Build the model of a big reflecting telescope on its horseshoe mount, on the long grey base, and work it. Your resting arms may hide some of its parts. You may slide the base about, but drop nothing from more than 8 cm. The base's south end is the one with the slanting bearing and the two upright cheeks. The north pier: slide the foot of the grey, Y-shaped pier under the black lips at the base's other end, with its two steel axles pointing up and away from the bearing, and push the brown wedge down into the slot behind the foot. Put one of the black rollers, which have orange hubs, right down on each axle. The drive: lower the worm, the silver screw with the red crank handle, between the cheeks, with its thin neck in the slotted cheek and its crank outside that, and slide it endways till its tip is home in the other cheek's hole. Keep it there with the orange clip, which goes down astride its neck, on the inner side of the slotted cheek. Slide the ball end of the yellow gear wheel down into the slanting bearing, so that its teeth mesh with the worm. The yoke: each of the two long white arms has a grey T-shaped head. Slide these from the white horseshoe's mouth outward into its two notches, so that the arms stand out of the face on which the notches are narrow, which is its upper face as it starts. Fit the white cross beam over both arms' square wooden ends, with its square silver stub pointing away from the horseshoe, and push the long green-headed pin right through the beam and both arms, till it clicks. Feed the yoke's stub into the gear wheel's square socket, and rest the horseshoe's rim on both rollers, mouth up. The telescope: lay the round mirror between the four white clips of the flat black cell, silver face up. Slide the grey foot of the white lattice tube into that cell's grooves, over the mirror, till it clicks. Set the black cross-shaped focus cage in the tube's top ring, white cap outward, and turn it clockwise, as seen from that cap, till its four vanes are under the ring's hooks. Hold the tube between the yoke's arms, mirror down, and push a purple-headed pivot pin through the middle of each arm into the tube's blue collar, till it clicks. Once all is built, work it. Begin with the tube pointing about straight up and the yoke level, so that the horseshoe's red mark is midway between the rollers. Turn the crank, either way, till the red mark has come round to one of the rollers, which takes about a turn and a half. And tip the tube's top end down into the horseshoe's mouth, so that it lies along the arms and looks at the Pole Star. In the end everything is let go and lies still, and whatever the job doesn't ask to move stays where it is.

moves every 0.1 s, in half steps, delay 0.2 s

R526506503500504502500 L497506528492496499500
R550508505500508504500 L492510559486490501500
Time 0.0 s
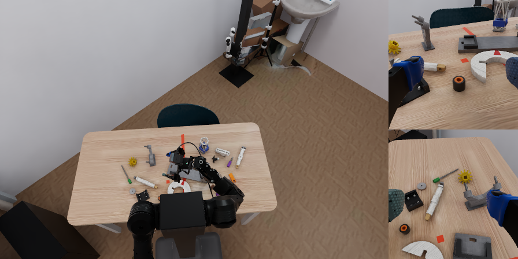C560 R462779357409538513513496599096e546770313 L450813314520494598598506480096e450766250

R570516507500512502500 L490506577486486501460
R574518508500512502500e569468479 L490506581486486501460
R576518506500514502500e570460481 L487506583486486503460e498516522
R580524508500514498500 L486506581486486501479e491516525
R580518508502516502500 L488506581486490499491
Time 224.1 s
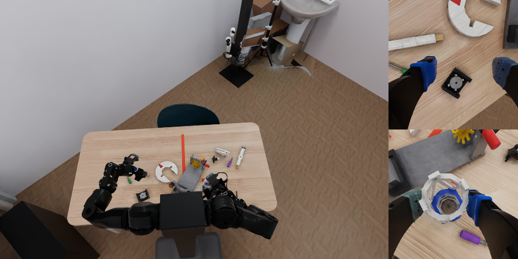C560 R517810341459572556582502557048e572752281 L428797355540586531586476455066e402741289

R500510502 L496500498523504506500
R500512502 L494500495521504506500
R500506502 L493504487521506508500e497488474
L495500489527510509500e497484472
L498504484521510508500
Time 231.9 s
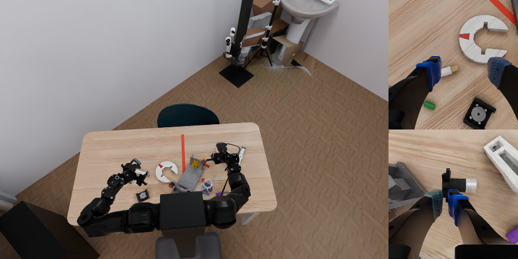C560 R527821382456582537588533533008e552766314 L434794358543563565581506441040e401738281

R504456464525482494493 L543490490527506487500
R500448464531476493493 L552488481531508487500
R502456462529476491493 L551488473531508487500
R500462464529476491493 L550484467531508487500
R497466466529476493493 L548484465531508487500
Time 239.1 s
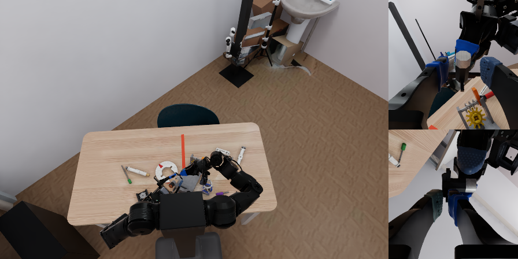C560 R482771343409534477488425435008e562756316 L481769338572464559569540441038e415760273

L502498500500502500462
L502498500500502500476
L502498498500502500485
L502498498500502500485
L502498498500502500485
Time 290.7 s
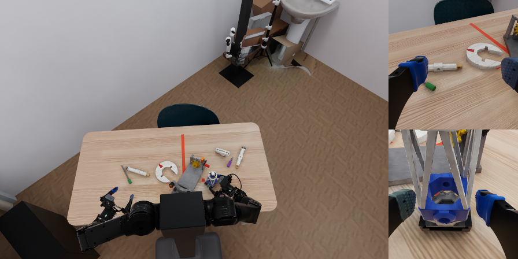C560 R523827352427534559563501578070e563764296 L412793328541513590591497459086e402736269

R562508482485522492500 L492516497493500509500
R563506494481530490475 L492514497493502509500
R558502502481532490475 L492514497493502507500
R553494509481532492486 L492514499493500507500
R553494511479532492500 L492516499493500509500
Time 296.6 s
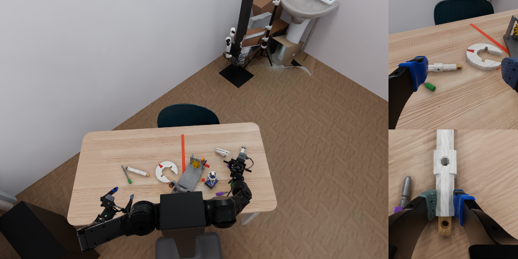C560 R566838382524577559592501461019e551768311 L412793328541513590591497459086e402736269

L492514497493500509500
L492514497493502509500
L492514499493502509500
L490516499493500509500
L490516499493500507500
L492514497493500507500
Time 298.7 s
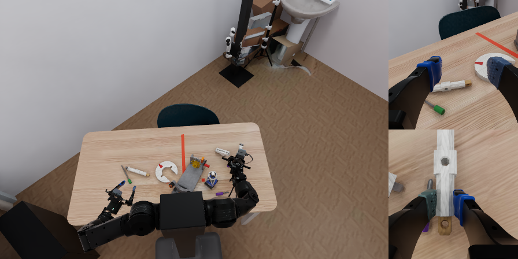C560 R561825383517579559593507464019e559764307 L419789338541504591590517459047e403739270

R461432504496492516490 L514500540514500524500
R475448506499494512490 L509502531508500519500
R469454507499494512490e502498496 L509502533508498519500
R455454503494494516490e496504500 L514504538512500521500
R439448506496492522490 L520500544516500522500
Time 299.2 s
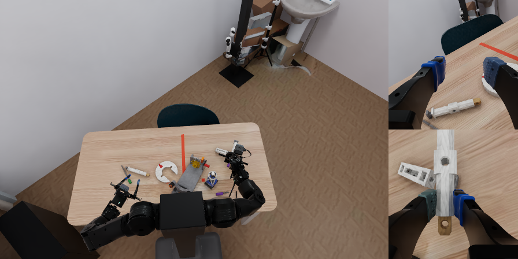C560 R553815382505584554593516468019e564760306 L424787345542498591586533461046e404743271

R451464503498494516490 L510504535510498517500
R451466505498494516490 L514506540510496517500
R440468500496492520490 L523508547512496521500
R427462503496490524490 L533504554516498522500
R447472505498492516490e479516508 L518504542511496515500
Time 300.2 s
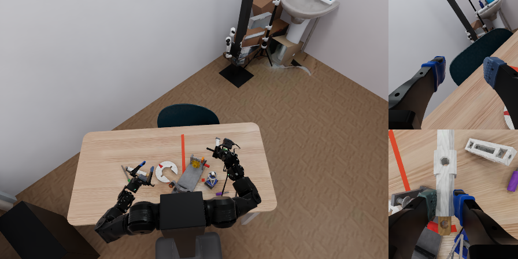C560 R526801381471585543589541478019e559764309 L443784363550482585573561470046e412758279

R440478500494490519490e466518517 L537516550511492515500
R430474501494488521490e460520520 L548518557513492515500
R445478504496492518490 L531514547509492511500
R445480504494492517490 L532516545507492511500
R437478504492490519490 L539522548509492513500
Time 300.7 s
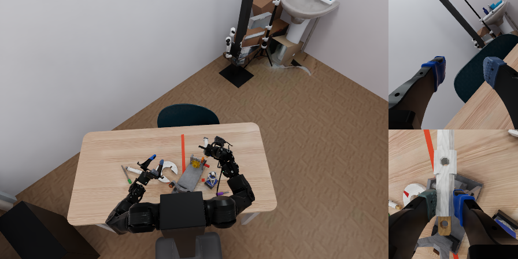C560 R512796380456582536584552484019e553766313 L455785372551475582569569478046e420766288

R426474500490486523490 L551524553511492513500
R421474502489484525490e449508529 L539520548509492511500
R421474506489486525490e441508528 L530516541507494511500
R419474506489488525490 L521516534505494511500
R421476504492488523490 L508514525501492506500e527510513
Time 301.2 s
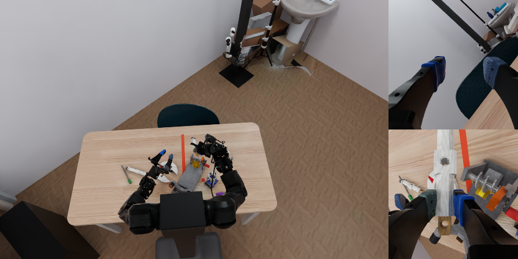C560 R497792380439576523576564487019e545767319 L466788380552471580564576486046e429770297

R431478503492490519490 L494510516498492504500e518508500
R441482502492490517490 L485512511496490504500
R452482501495492514490 L485518507493492505500
R464486502495496510490e467500509 L487518507494492503500
R470488501497496508490e469502505 L485518507494492503500
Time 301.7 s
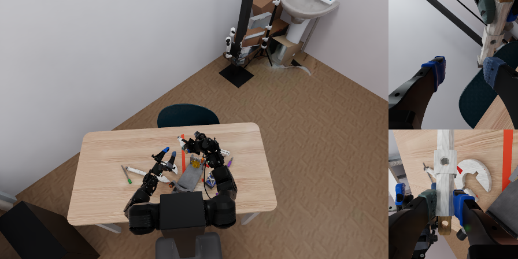C560 R483789381428568513567574488019e535767324 L468787382553469579562578489046e433772300

R472490501497498510490 L485516507494492503500
R476490500497498508490 L485516507494492503500
R482492500497498506490 L483518508493492505500
R482490502497498506490 L485518509493492505500
R482492500497500508490 L483516508493492505500
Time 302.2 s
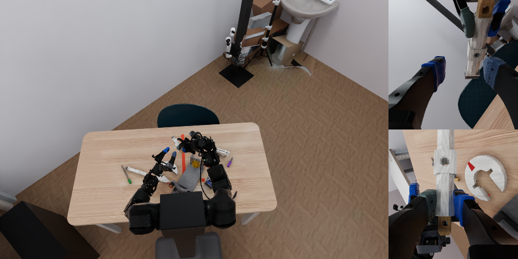C560 R477788381424565509564576488019e530767325 L469787382553469579562577488046e433772300

R482490500499500508490 L485516509494492503500
R488494501 L485516509494492503500
R494498501 L485516509493492505500
L485516509493492505500
L483516508493492505500
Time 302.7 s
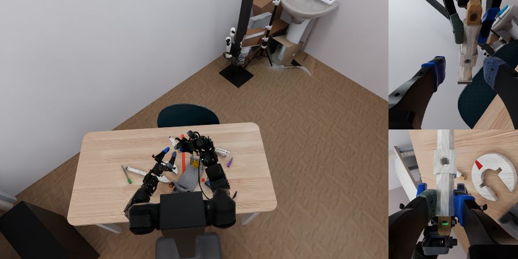C560 R474787381422562508561578488019e528767325 L469787382553469579562577488046e433772300

L483516506496492504500
R498496502 L485516507496492504500e507504495
L483516508493492505500
L485518509493492505500
L485520507494492503500
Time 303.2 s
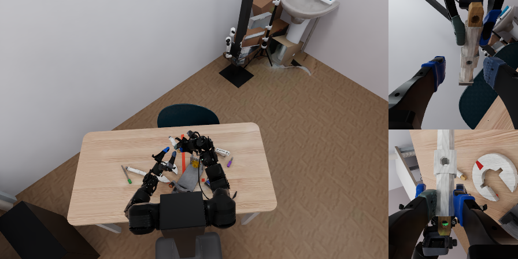C560 R474786381422562508561578488019e528767325 L469787383553469579562577489046e433772300

L485518507494490503500
L485516509494490503500
L485518509493492505500
L483516508493492505500
L483516508495492506500
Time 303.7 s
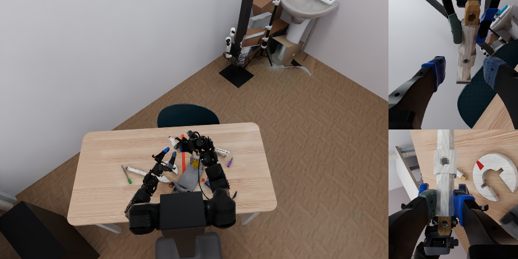C560 R474786381422562508561579488019e528767325 L469787382553469579562577488046e434772300

L490518523494490503504
L496518538494490503500
L496514536494490503500
L499506532496492504500
L497510530495492506500
L497512528495492506500
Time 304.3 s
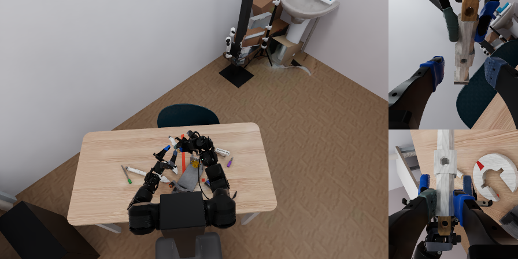C560 R474786381422562508561579488019e528767326 L470788386552470580563577488048e437772303

L494510523496492504500
L494510521496494504500
L494508521496492504500
L496508524496492504500
L496508522493492505500
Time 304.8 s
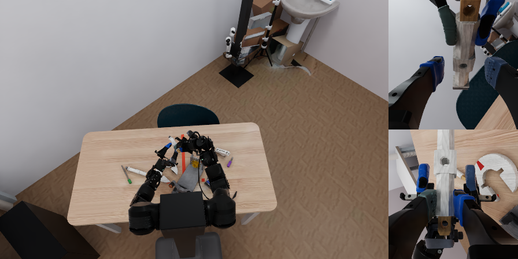C560 R474786381422562508561579488019e528767326 L472788390552470580563577488048e439771307

L492510517493492505500
L489512513496494504500
L487514511496494504500
L487514511493492505460
L487514509493492505460
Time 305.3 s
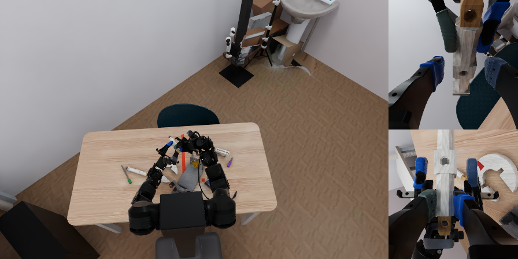C560 R474786381422562508561579488019e528767326 L473787392552470580563577488048e440771308

L485514509496492504465
L485516507494492503477
L485516507493492505477
L485516507493492505477
L485516509496492504490
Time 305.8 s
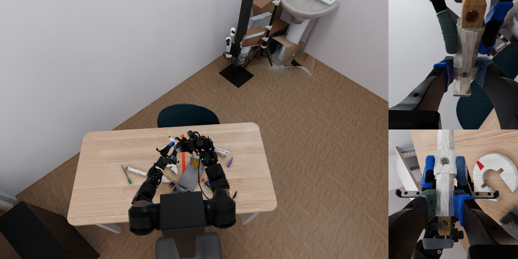C560 R474786381422562508560579487019e528767326 L473787392552470580563577488024e440771309

L485516507496494504490
L487516507493494505490
L485516507493492505490
L485516507494492503490
L485516507496492504490
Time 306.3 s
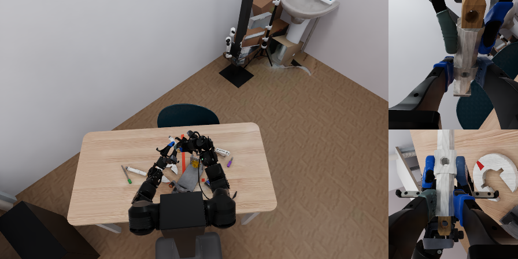C560 R474786381422562508560579487019e528767326 L473787392552470580563577488024e440771309

L485516507496492504490
L485514507496494504490
L487514507495494506490
L487514507495494506490
L485514507494492503490
L485516507494492503490
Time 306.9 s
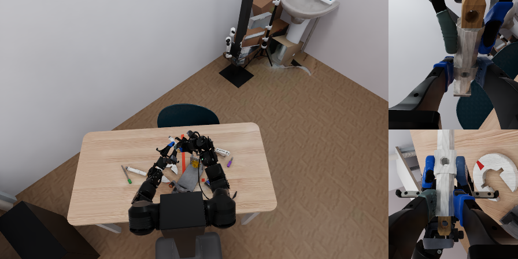C560 R474786381422562508561579487019e528767326 L473787392552470580563577488024e440771309

L485516507494492503490
R500502500500498500514 L485516509495492506490
R500500500500498500512 L485516509495492506490
R500500500500500500510 L485514509494492503490
L485514507494492503490
L485516507493492505490
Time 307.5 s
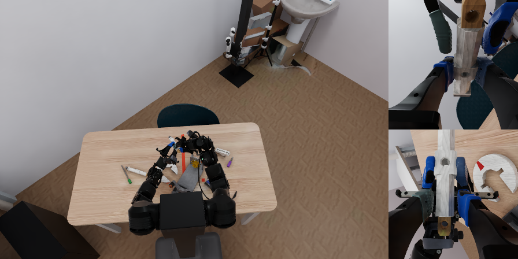C560 R474786381422561508560579488030e528766326 L473787392552470580563577488024e440771309

L485516509493492505490
L485518507494492503490
L483518506494492503490
R514488497 L483518506493492505490
R528478497 L485518507495492506490
R536474500 L485518507494492503490
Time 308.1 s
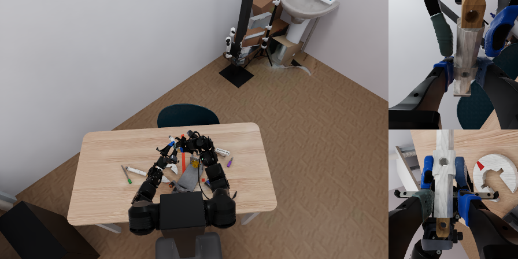C560 R474785380421561507560579488030e529766326 L473786392552470580563577488024e440771309

R536478500 L485516509494492503490
R522488500 L483516508495492506490
R510496501 L483516508495492506490
L485516507494492503490
L485516507494492503490
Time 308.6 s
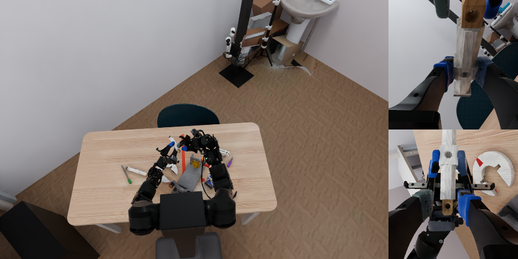C560 R480781380421561508560579488030e532766325 L473787392552470580563577488024e440771309

L485516509493492505490
L483516508495492506490
L485514509496492504490
L485514509496492504490
L485516507494492503490
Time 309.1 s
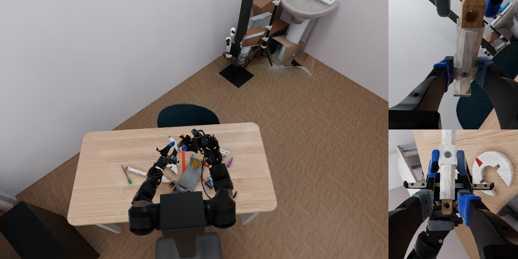C560 R480781380421561508560579488030e532766325 L473787392552470580563577488024e440771309

L485516507493492505490
L485516509493492505490
L485514509496492504490
L485516509496492504490
L485516507493492505490
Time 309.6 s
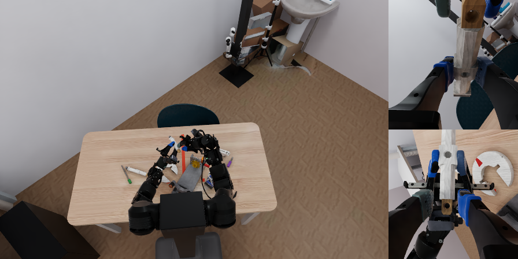C560 R480781380421561508560579488030e532766325 L473787392552470580563577488024e440771309

L485514507493492505490
L483514508496492504490
L481520506493492505490
L483518508493492505490
L485514509496492504490
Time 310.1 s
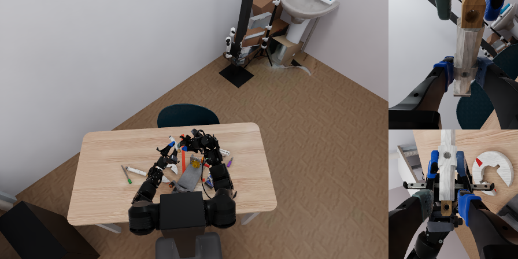C560 R480781380421561508560579488030e532766325 L473787392552470580563577488024e440771309

L483516508496492504490
L483516508493492505490
L487514509493492505490
L485514509496492504490
L485516509496492504490
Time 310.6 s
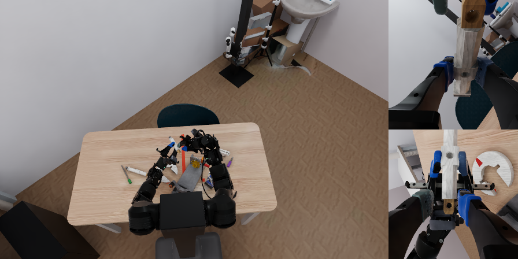C560 R480781380421561508560579488030e532766325 L473787392552470580563577488024e440771308

L485516509493492505490
L487512509495492506490
L483512508496492504490
L483514508494492503490
L485514509495492506490
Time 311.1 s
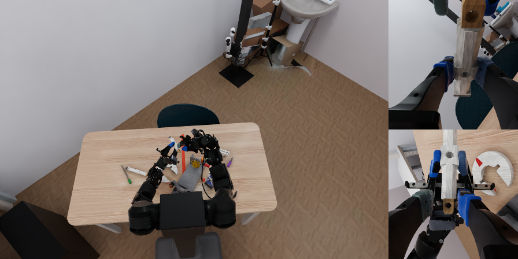C560 R480781380421561508560579488030e533766325 L473787392552470580563577488024e440771308

L485516507495492506490
L483516508494492503490
L483516508494492503490
R525498491506500497500 L483520506486494501490
R552498479513500493500 L481522504476498498490
R571506471517500488500 L480524500473500493490
R576512466518500486500 L477530494472500495490
R574512463518500484500 L479534492472500495490
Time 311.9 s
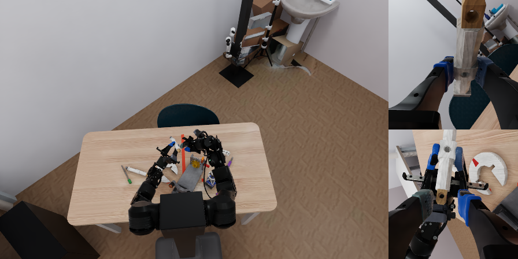C560 R487780377423563513563578494030e538768321 L474787392554475580566572478024e439771307

R572514461520498484500 L475534489470500495490
R572514461522496482500 L473538489469500493490
R562516466518498484500 L473536489472498497490
R564516468518498482500 L467540487470498497490
R568514465522498482500 L464542482466500495490
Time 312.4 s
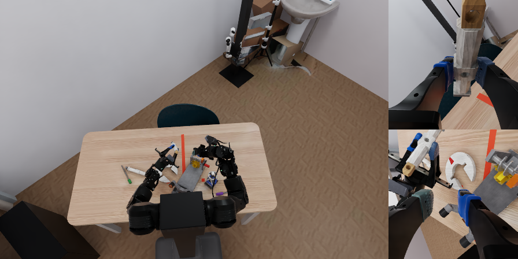C560 R503781369431569523572569510030e550769310 L473791388558486580570559459024e434771303

R555512471518498486500 L463540488470496499490
R555518469518500486500 L461542486470496501490
R562518468524498484500 L460544480464498498490
R551516473516500486500 L461542486472496501490
R551520471514500485500 L459542484472494501490
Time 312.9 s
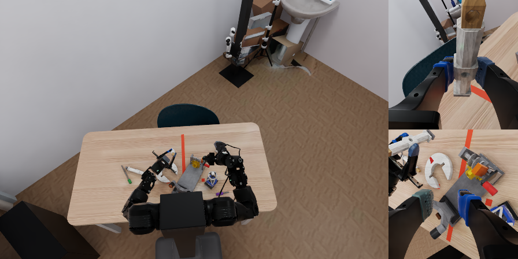C560 R517782364439570536579556525030e558768297 L469797383562499578572540443024e430771299

R559518470522500484500e503496432 L458548480464496500490
R551518473516502486500e496502443 L460544482470496503490
R547520471513502489500 L460544482472494503490
R554518467521500488500 L462548478466496503490
R551520471515502489500 L464546480469496505490
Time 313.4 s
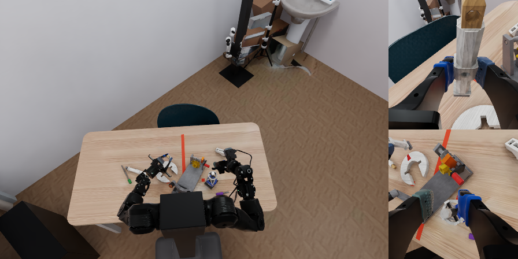C560 R530785358446570547584541535030e561766283 L464802378563511577573523436024e427770295

R545522468509502491500 L466540480473494505490
R543516472511502491500 L472538481473494505490
R543516474511502493500 L474540479475496506490
R534516477509502495500 L476536483479496506490
R526514485 L475532487483496508490
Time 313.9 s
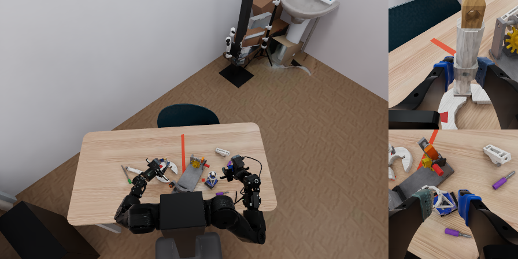C560 R541787353452567557587527541030e559764272 L461807374564523573574508433024e424769292

R520510486502502498500 L479530486485496509490
R517508490504500498500e510482483 L479528486485498507490
R517508490e514478483 L482530484485498507490e482488498
R518512486500498496500 L479530486487496509490e480486500
R517508490 L481530486489498511490
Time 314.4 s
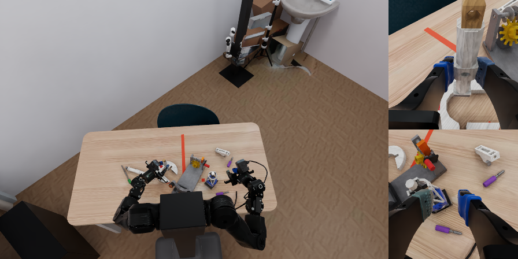C560 R546788350454565561588524541030e559763268 L459809371564527572574501433024e423768291

R515506491502500498500 L481522492491498509490
R513506493e515478489 L481522494491498509490
R509506495e515478491 L483522494491498509490
R505508492 L484520494491498509490
R500506496 L484520496493498509490
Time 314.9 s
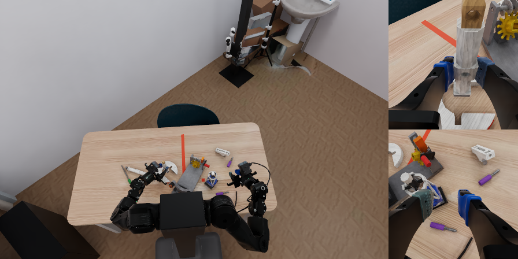C560 R549788349454564562588522543030e560760266 L459811369565529571574499433024e421767290

L484520496493498509490
L484522496493496509490
L484522496493498509490
L484520496493498509490
L482520498493496509490
L482522498493496509490
L484522498493498509490
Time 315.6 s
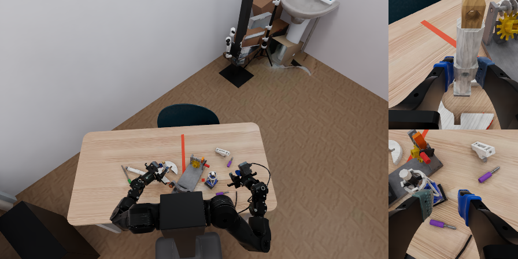C560 R549789348454564561588522543030e561759265 L459810369565529570574499432024e421767290

L484522496493498509490
L484520496493498509490
L484520496493498509490
L484522498493498509490
L478530498491496511490
L474538497491496513490
L476534496491498513490
L480532498491498511490
L480530500491498511490
L480532500491498511490
L482532498493498511490e493492513
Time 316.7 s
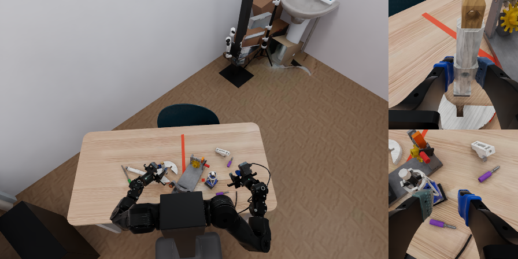C560 R549789348454564561588522543030e561759265 L457814368563533570575498433024e421767291

L484532496495498510490e495494514
L480532496495498510490
L474528499495496512490
L482522500495496512490
L486518499495498510490
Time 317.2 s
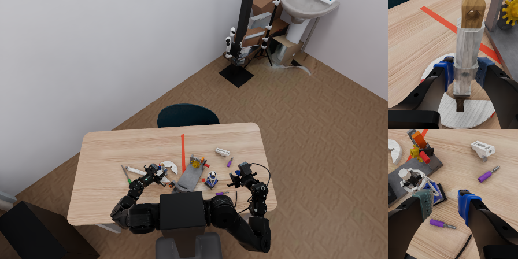C560 R549789348454564561588522543030e561759265 L456817368563534570574498433024e421767293

L486518499493498509490
L486520499493498509490
L484520498495498510490
L484518498495498510490
L486518499493498509490
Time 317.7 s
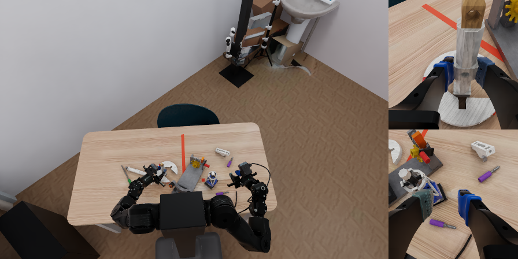C560 R549789348454564561588522543030e561759265 L456817368563534570575499433024e421767293

L486518499493498509490
L484518498493498509490
L484518498495498510490
L484518498495498510490
L484518498495498510490
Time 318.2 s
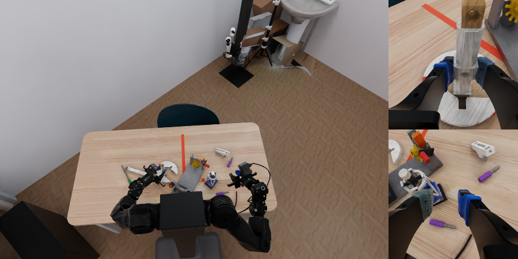C560 R549789348454564561588522543030e561759265 L456818368563534570575499433024e421767293

L486518499495498510490
L486518499493498509490
L486518499493498509490
L480522496495498510490
L479524492495500508490
L477524490495500508490
L477524488495498510490
L475522487495498510490
L473520485493498509490
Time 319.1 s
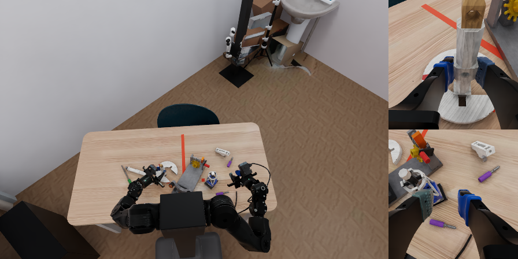C560 R549789348454564561588522543030e561759265 L455818367564532570574499433024e421767293

L473522485493498511490
L477524488493498511490
L483522492493498509490e492492503
L483520494493498509490e492492503
L480520496493498511490
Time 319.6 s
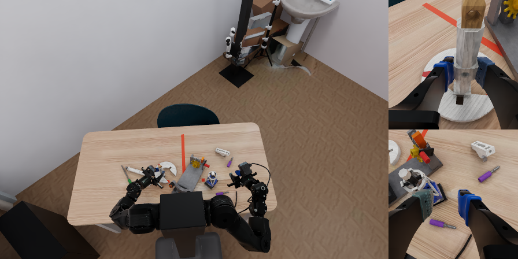C560 R549789348454564561588522543030e561759265 L454818365564532570574498433024e420766292

L480518500495498512490
L480520498493498511490
L482520498493498511490
L482518498495498512490
L480520498495498512490
L480520498493498511490
L482520498493498511490
L482518498495498512490
L480520498495496512490
L480518502493500511490
L479518504493506511490
L481516508495508512490
L481516512497506512490
